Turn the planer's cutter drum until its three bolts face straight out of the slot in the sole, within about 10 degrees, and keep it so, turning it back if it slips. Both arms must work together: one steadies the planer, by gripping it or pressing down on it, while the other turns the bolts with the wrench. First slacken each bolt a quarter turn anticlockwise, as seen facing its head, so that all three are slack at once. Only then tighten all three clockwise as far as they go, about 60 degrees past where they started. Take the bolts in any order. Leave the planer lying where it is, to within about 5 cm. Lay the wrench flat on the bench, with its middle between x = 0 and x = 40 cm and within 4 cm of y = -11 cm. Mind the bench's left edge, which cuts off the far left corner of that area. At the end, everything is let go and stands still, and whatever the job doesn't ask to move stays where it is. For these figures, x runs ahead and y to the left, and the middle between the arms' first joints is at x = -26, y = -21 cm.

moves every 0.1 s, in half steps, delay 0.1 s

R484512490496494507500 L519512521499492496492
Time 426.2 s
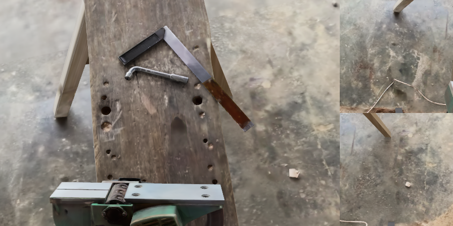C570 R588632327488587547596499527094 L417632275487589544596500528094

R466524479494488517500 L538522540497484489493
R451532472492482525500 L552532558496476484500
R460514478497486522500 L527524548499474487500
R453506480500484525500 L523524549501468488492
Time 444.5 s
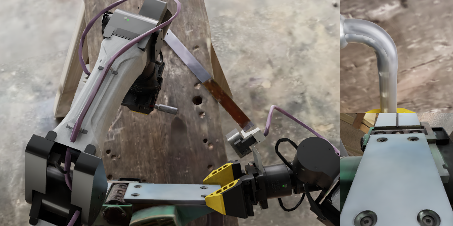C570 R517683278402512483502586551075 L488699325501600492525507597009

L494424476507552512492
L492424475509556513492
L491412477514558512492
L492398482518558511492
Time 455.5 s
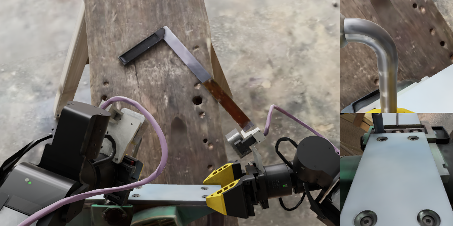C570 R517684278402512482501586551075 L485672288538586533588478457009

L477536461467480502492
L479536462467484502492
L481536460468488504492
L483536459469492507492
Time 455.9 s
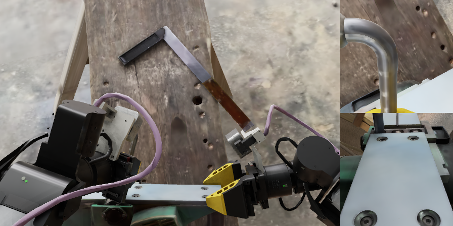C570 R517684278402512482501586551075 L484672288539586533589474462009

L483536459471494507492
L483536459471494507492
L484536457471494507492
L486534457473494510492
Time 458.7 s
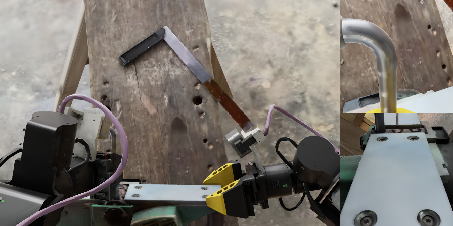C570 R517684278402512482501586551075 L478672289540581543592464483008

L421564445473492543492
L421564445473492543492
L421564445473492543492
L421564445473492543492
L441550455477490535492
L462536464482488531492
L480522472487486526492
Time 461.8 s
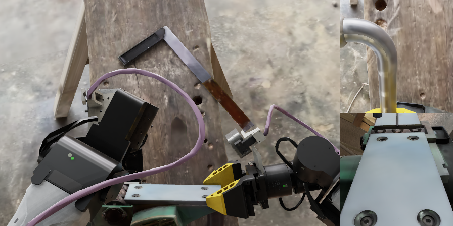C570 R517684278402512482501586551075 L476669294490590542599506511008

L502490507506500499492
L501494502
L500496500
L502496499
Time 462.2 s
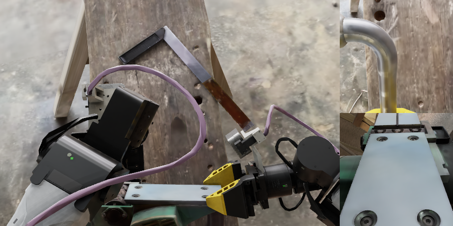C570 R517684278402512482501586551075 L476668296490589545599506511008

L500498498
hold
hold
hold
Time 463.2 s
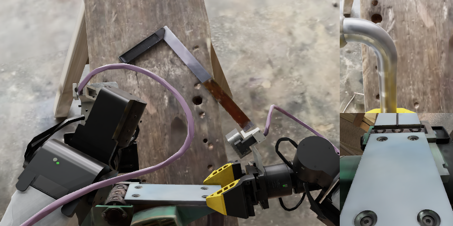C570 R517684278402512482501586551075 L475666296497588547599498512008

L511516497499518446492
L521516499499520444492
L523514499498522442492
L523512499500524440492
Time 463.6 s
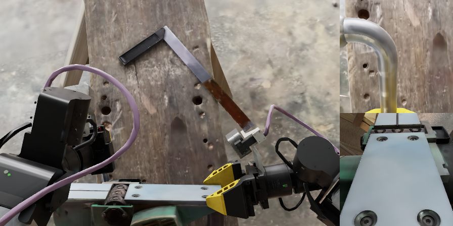C570 R517684278402512482501586551075 L471668296518587546596475510008

L525510498500524440492
L528508496501526438492
L530504497499526438492
L531504499499528438492
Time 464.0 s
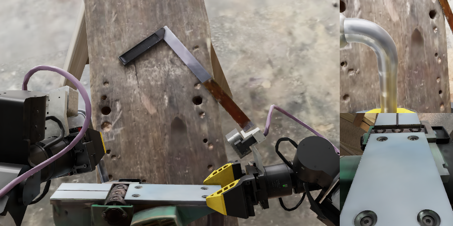C570 R517684278402512482501586551075 L470670296542579544587451506008

L532512497497528437492
L531520493492528438492
L530520487492526440492
L528516486495526445492
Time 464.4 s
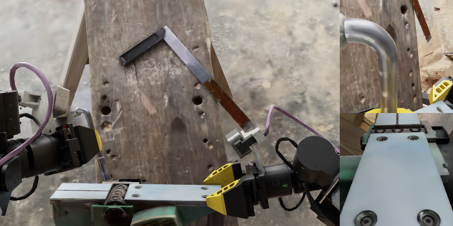C570 R517684278402512482501586551075 L471671297563567540572431501008

L527510484497522454492
L525510481497518460492
L523510481496516464492
L520514478494516466492
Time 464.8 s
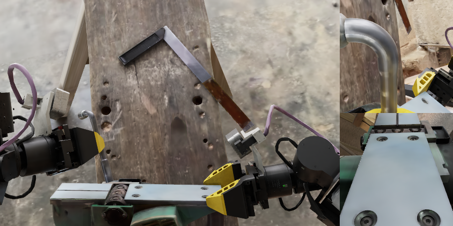C570 R517684278402512482501586551075 L472673297576556534560420498008

L517516482494514468492
L515512481494510474492
L514506483495508478492
L514502485497508481492
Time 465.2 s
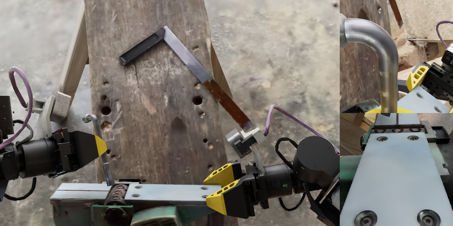C570 R517684278402512482501586551075 L473675296581550531554416497008

L512502486496506483492
L512504486494506484492
L509504488493504486492
L506502491495504488492
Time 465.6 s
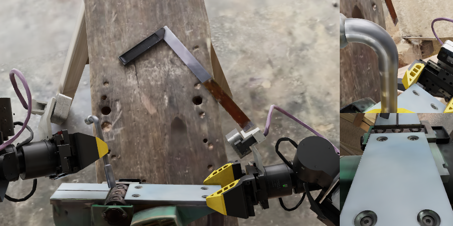C570 R517684278402512482501586551075 L474675295583547530550414496008

L506498493498502493492
L503498497
L503500497
hold
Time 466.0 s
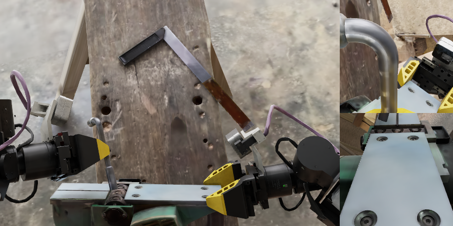C570 R517684278402512482501586551075 L474675294585544528547412496008

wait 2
L502504492
L503508486
L502510482
L501504486
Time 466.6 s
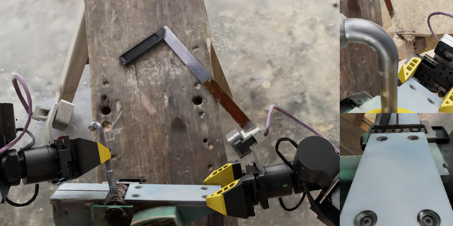C570 R517684278402512482501586551075 L475677292586544527546411499008

L500496490506500501492
L501498488
L501500488
L501502486
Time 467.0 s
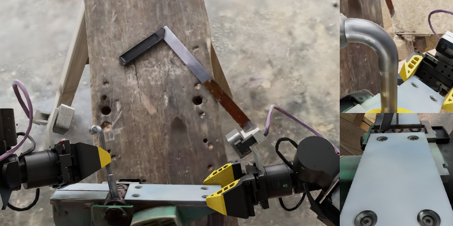C570 R517684278402512482501586551075 L475678291586543528546411497008

L501506486
L502508484
L503512480491502502492
L504516476487502503492
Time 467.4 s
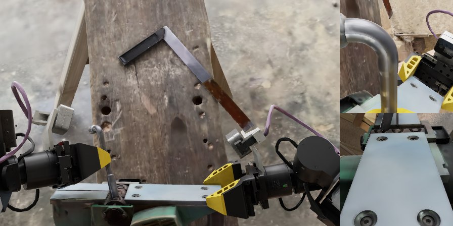C570 R517684278402512482501586551075 L475677291586542529546411495008

L512508470482502498492
L518498467481504493492
L522490462478504488492
L527482455476506482492
L531476456485510486492
L531476456496514493492
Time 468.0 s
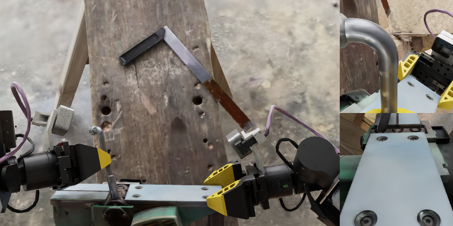C570 R517684278402512482501586551075 L475677291587541528544410496008

R497500503 L530476460510518500492
R497500503 L530476460521522507492
R497500503 L528482464526522513492
R497500503 L523486465529522517492
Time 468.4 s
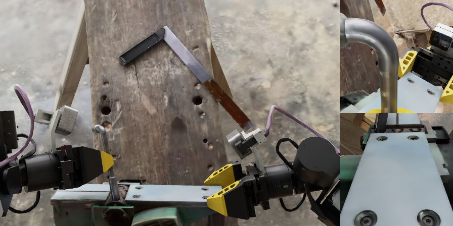C570 R517684278402512482501586551075 L477674290586542528548414483008

R497500503 L517490473523516516492
R497498503 L511494480518512513492
R497500503 L507496489514508512492
R497500503 L504498493510506511492
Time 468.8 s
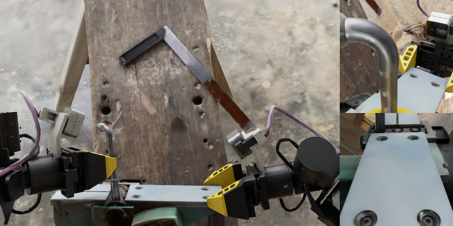C570 R517684278402512482501586551075 L478672288585544528551421467008

R497498503 L504500491504504509492
R497500503 L502502492502502507492
R497500503 L502502492501502506492
R497498503 L502502492501500506492
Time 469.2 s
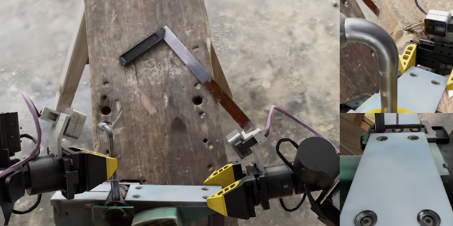C570 R517684278402512482501586551075 L478672288585544528552422464008

R497498503 L502504492501500506492
R497500503 L502504492499500506492
R497500503 L501504494
R497498503 L499506494
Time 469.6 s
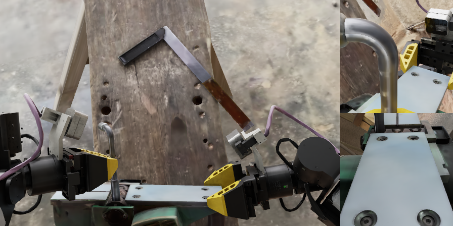C570 R517684278402512482501586551075 L479671288585545529553424462008

L499504496
L499504496
L499504498
L499504498
L500504498
L500504498
L499504498
L500504498
L499508496494492515492
L499512494491486529492
L498514493488478540492
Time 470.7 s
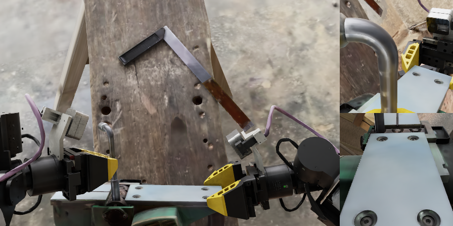C570 R517684278402512482501586551075 L479671288583548530556427461008

L495516495486472542492
L493518494483468543492
L491518494481468543492
L490518491481466545492
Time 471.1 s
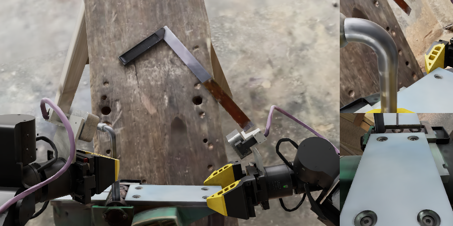C570 R517684278402512482501586551075 L479671288566565538575442468008

L488520491481466545492
L486518490483464545492
L486518488483464545492
L484518488485464546492
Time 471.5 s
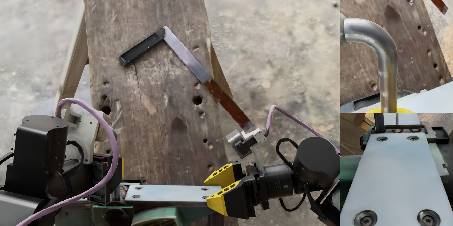C570 R517684278402512482501586551075 L479672288543579544590462480008

L484516488485464546492
L482516489485464546492
L482514489485464546492
L482514489487462544492
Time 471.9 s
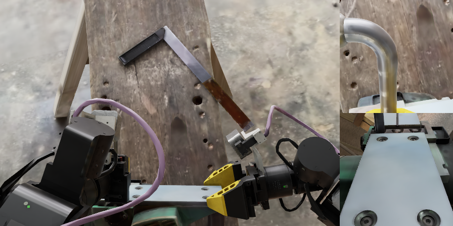C570 R517684278402512482501586551075 L479672288517587547599485493008

L482512489489462545492
L482510489489462545492
L482508489489462545492
L482508489491462545492
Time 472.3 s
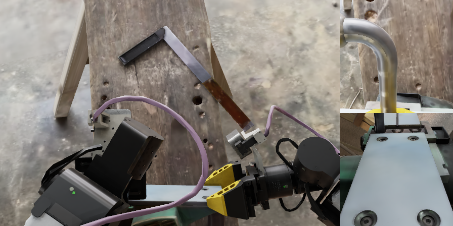C570 R517684278402512482501586551075 L478672288490589545599508507008

L482506489493462546492
L484500498499476520492
L488496505505492495492
L490486522506498485492
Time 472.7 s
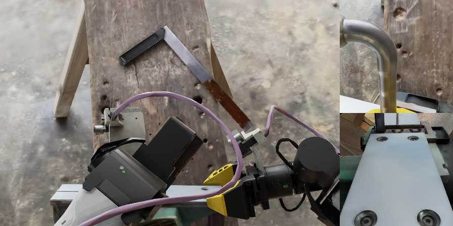C570 R517684278402512482501586551075 L478672288469586541595526518008

L492476539505498487492
L493468552503498495492
L492458564507498498492
L494460558512498501492
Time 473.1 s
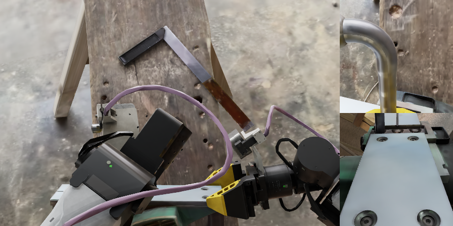C570 R517684278402512482501586551075 L477672290474589538596521518008

L495470546513498499492
L502484535513498499492
L504486536513498497492
L507486539516496496492
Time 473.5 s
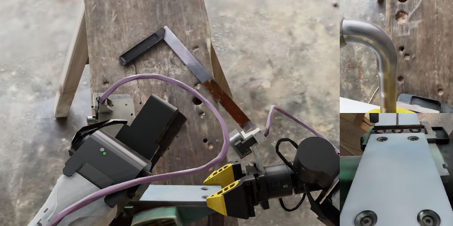C570 R517684278402512482501586551075 L475669291472589537596523516008

L506486541516496496493
L507486539516496496493
L506486532516496496492
L505490522511498497493
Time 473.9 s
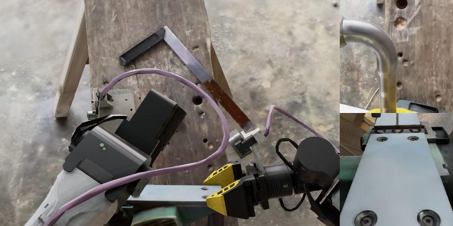C570 R517684278402512482501586551075 L476668294473588539596522518008

L503494513507498498492
L502496507
hold
hold
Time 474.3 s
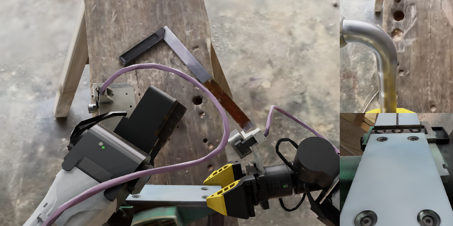C570 R517684278402512482501586551075 L476667296474587542596520519008

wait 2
L498506500499502485493
L495508503503506472493
L493512502502510457493
L499510498504514450493
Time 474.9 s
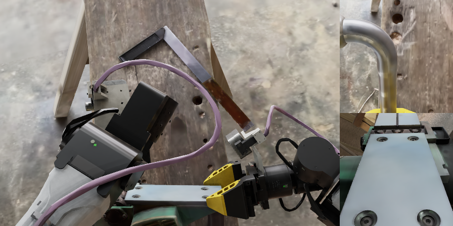C570 R517684278402512482501586551075 L474669297478588542597514521008

L512504501508518444493
L522506503508520442493
L526508502506522442493
L528508503507524440493
